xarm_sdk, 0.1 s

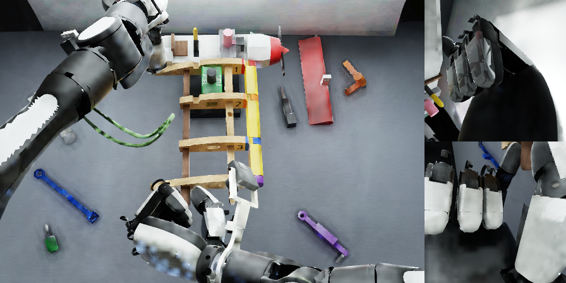R 395 92 100, 60 0 -80, 0 -100 -1, 12, tips 38 91 68, 40 54 73, 25 72 4, 40 72 -9, 54 69 -26. L 646 150 111, 2 -50 -87, 100 1 1, 45, tips 28 -104 71, 31 -35 73, 17 -69 6, 31 -69 -8, 46 -70 -20. Camera 169 52 745, 44 0 -90, 0 -100 0
right.set_servo_cartesian([394.9, 92.0, 99.6, -179.5, -36.5, -0.5])
right.set_gripper_position(105)
right.move_thumb(38.3, 91.0, 67.5)
right.move_index(40.1, 53.8, 72.8)
right.move_middle(25.1, 72.4, 4.1)
right.move_ring(39.5, 72.3, -8.6)
right.move_little(54.5, 68.8, -25.6)
left.set_servo_cartesian([645.5, 150.3, 110.8, 179.3, 30.0, 90.4])
left.set_gripper_position(395)
left.move_thumb(28.4, -103.9, 71.1)
left.move_index(31.1, -35.1, 72.7)
left.move_middle(17.4, -68.8, 5.9)
left.move_ring(31.5, -69.0, -7.6)
left.move_little(45.9, -69.7, -20.4)

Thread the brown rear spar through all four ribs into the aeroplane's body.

right.set_servo_cartesian([392.6, 92.7, 104.5, -178.7, -37.1, -0.6])
right.set_gripper_position(264)
right.move_thumb(38.2, 94.1, 68.4)
right.move_index(40.2, 51.3, 73.7)
left.set_servo_cartesian([643.2, 150.7, 110.0, 180.0, 30.1, 91.0])
left.set_gripper_position(539)
left.move_thumb(27.6, -107.1, 71.6)
left.move_index(30.9, -32.8, 73.4)
